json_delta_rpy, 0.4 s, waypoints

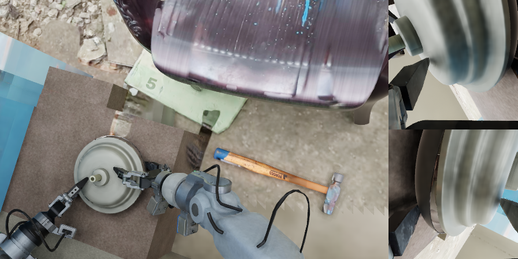R 305 240 47, 28 85 -44, -19 50 85, 88. L 263 361 46, 72 -53 -45, -14 52 -84, 84. Camera 304 -200 1071, 9 26 -96, 2 -97 -26

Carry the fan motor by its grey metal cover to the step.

{"right": {"position": {"x": -1.3, "y": -9.5, "z": -0.8}, "rotation": {"roll": -0.6, "pitch": 0.2, "yaw": 1.2}, "grip": 1.00}, "left": {"position": {"x": -5.6, "y": 4.5, "z": 1.3}, "rotation": {"roll": 0.0, "pitch": 0.4, "yaw": -0.8}, "grip": 0.95}}
